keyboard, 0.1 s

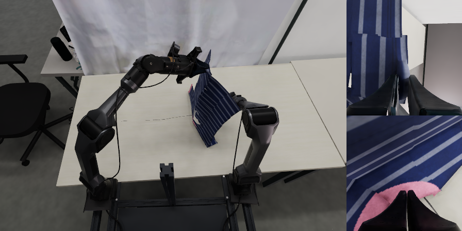R 147 899 552, -48 85 24, 45 1 89, 0. L 101 516 513, 88 38 29, 39 -92 3, 11. Camera 939, -2 86 51, 100 2 0

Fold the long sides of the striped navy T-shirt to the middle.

R> f2 L> x11
